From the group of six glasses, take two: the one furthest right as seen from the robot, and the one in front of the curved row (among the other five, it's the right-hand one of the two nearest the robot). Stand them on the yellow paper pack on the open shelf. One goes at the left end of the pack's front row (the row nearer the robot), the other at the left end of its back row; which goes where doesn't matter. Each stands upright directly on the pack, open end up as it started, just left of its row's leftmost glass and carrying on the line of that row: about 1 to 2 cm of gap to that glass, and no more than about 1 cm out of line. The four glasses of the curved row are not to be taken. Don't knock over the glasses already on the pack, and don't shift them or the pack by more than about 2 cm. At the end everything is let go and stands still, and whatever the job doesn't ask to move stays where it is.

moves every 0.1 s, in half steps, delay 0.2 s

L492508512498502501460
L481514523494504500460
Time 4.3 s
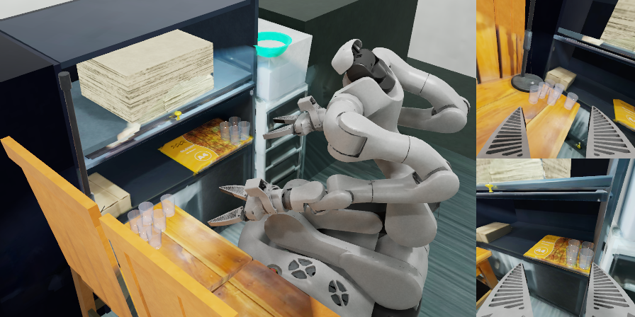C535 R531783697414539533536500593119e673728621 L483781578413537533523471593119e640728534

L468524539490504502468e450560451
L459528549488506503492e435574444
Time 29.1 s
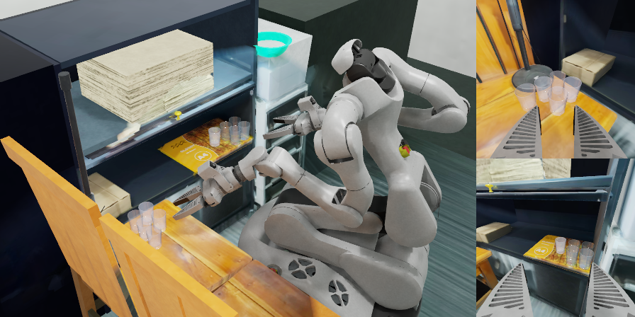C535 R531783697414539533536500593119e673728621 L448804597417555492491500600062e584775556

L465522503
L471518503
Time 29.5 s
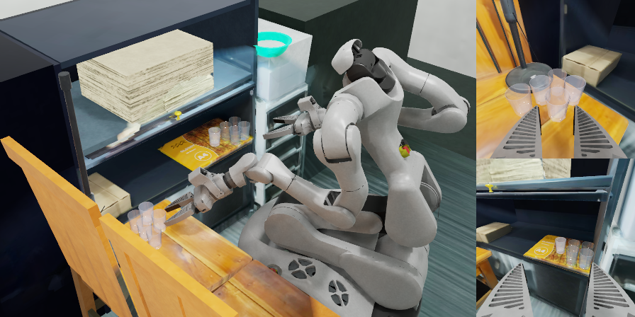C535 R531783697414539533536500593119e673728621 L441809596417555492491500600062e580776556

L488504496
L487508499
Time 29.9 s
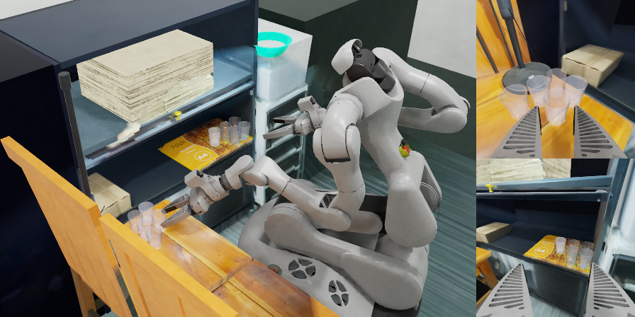C535 R531783697414539533536500593119e673728621 L438811596417555492491500600062e576776554

L490506502
L490506502
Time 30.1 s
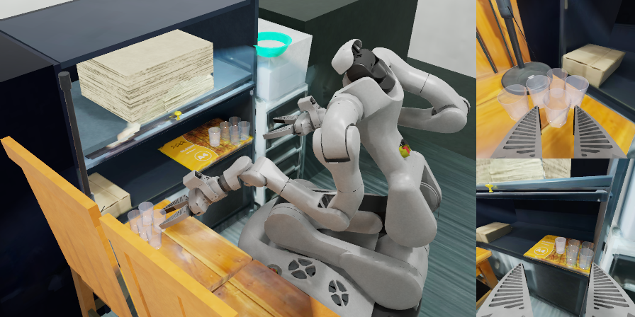C535 R531783697414539533536500593119e673728621 L436812596417555492491500600062e575777554

L490506502
L494504502500498500495
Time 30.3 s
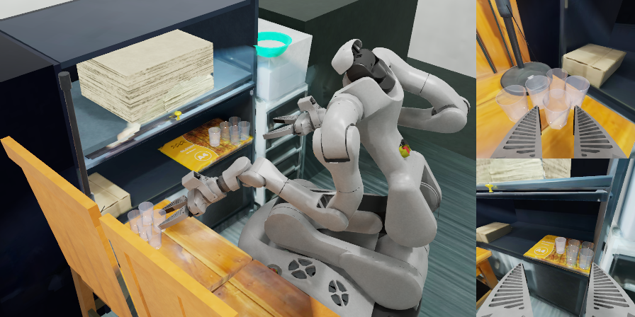C535 R531783697414539533536500593119e673728621 L436813596417555492491500600062e574777554

L499502503500498500495e491500493
L499500503500500500492e492500490
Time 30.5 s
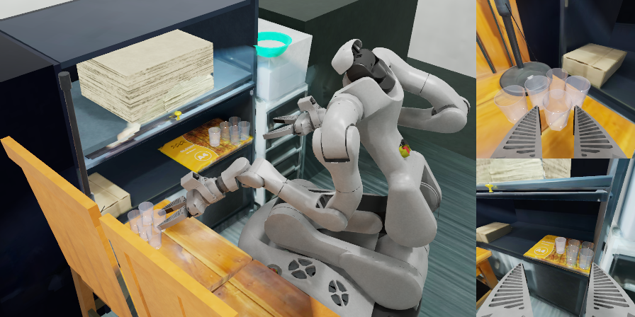C535 R531783697414539533536500593119e673728621 L435813596417555492491500600062e574777554

L498498501500502500492
L499500503500500500492
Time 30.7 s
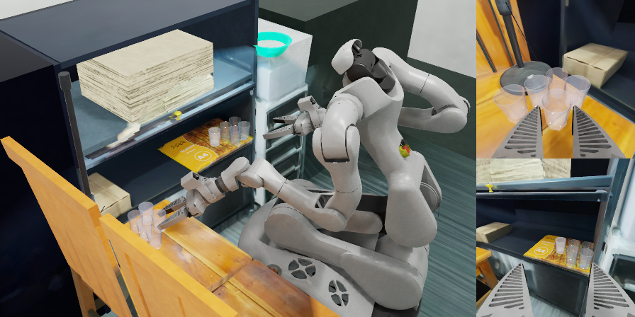C535 R531783697414539533536500593119e673728621 L435814596417555491490500600056e573777554

L501502502500500500492
L500502500500500500492
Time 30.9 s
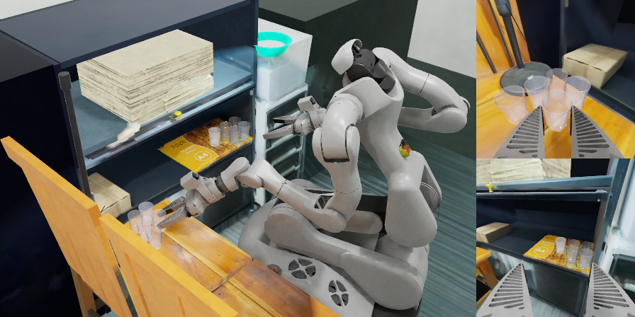C535 R531783697414539533536500593119e673728621 L434813596416554492490501600050e572777553

L501502502500500500495
L501502502502500499495
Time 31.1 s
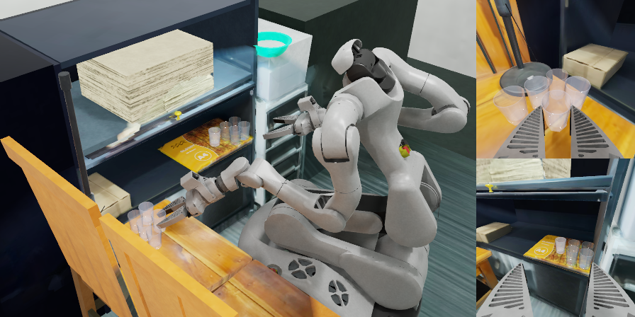C535 R531783697414539533536500593119e673728621 L434813596416554492490501600049e572777554

L501502502502500499506
L503500501
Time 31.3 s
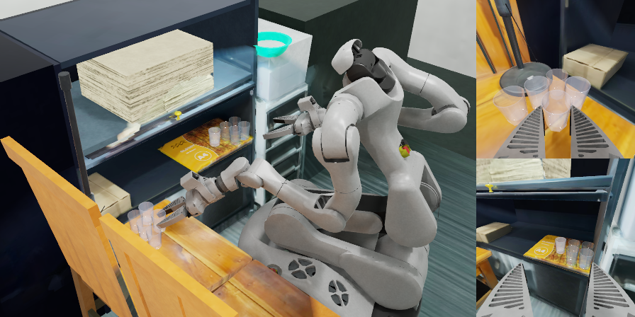C535 R531783697414539533536500593119e673728621 L434813596416554491490501600048e572777554

L503502501
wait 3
L502484506500502500500
L505466507500504500500
L516460530500514500500
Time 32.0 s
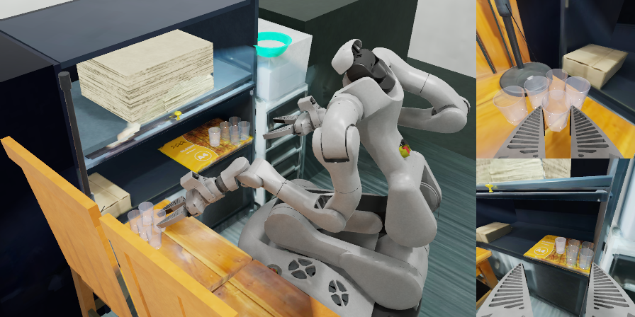C535 R531783697414539533536500593119e673728621 L434813596416554492490500600048e572777554

L525460552500520500500
L523474542499518498500
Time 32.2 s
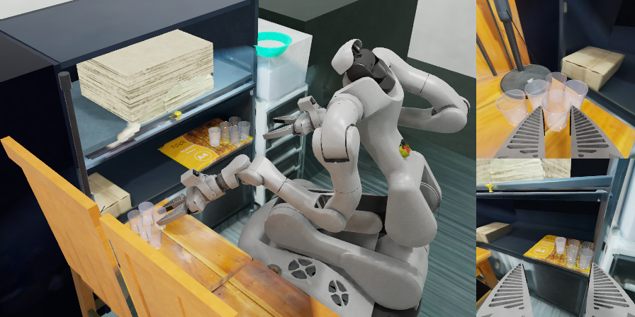C535 R531783697414539533536500593119e673728621 L435810597416554492491500600048e572777554

L527490545499520498500
L532498558500524500500
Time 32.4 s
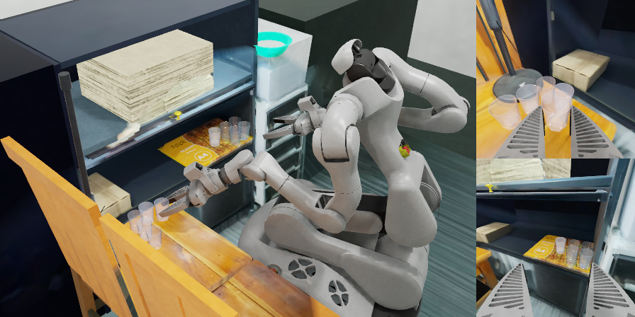C535 R531783697414539533536500593119e673728621 L437805603416554500499500600048e572777553

L534502558500524500500
L532504554497524499500
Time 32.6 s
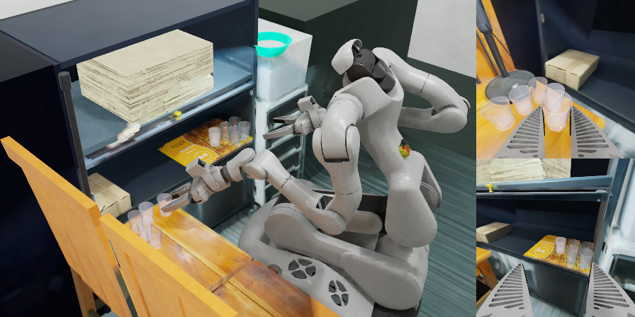C535 R531783697414539533536500593119e673728621 L440804608416554506507499600048e572777551

L534502560497526499500
L533502556498524501500
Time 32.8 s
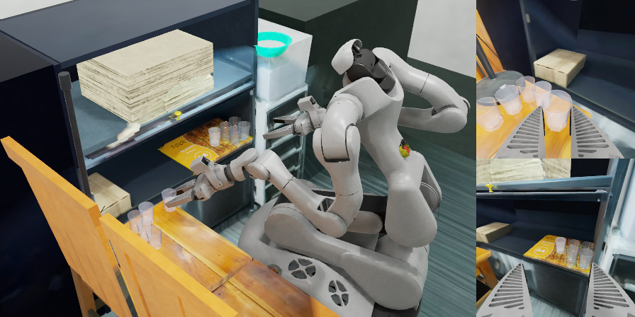C535 R531783697414539533536500593119e673728621 L443804614417554513515499599048e572777548

L532502554498524501500
L535502561500526500500
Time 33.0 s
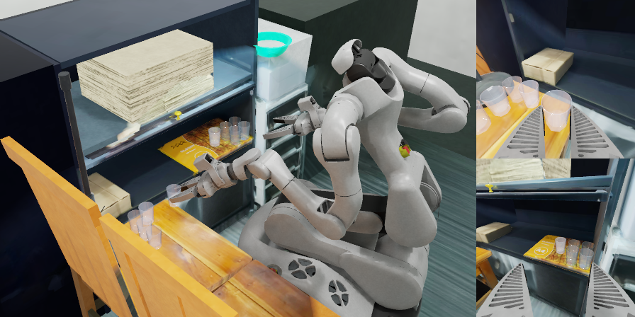C535 R531783697414539533536500593119e673728621 L446804621418554520524500597048e571776546

L533500556500524500500
L531498557498524501500
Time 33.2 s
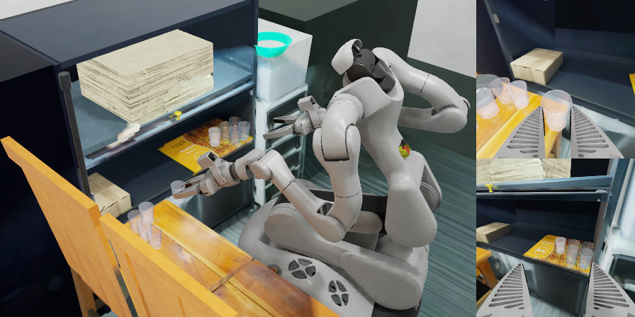C535 R531783697414539533536500593119e673728621 L450804627420554527532500595048e570776543

L532498560498526501500
L528498555500524500500
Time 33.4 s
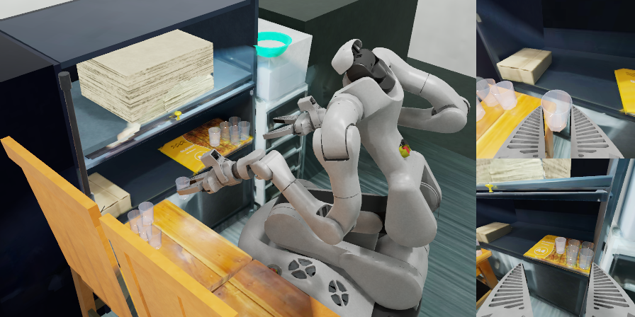C535 R531783697414539533536500593119e673728621 L453804633423554534540500592048e568776541

L528498555500524500500
L531496563498526501500
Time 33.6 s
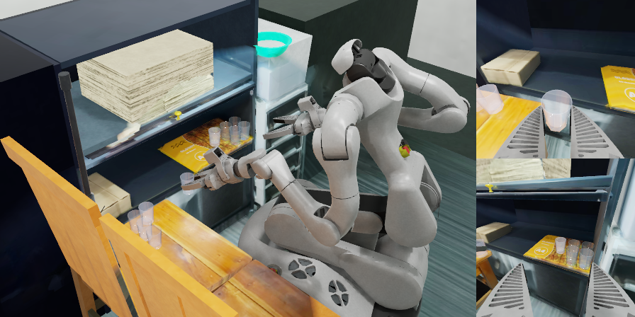C535 R531783697414539533536500593119e673728621 L456804638426554539547500588048e566776539

L528498555498524501500
L528500555498524501500
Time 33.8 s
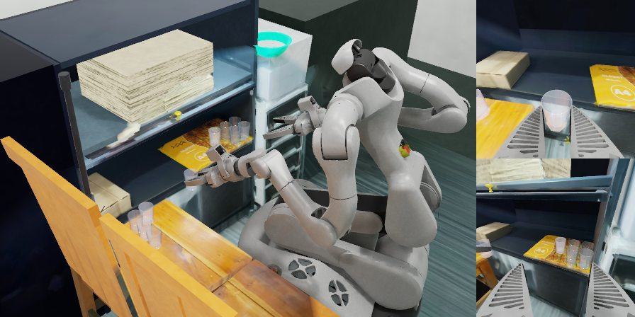C535 R531783697414539533536500593119e673728621 L460804645430554547556500583048e563775538

L532500560498526501500
L528500555500524500500
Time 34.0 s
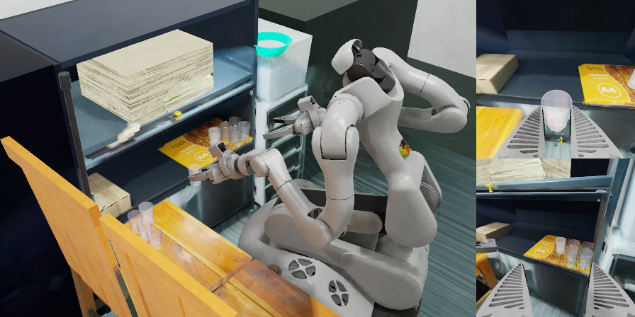C535 R531783697414539533536500593119e673728621 L463803651435554553563500578048e559774537

L525500552498524501500
L530498559498526501500
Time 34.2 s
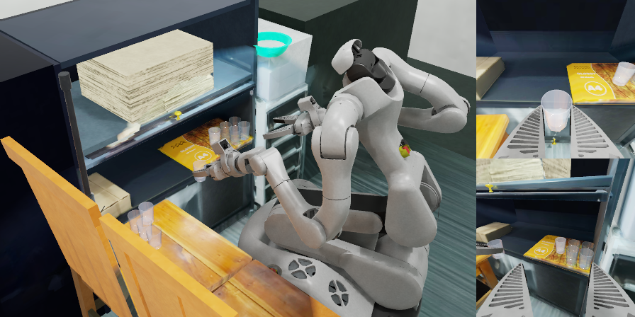C535 R531783697414539533536500593119e673728621 L467803658440554559570500572048e555774537

L526496554498522501500
L526498554498522501500
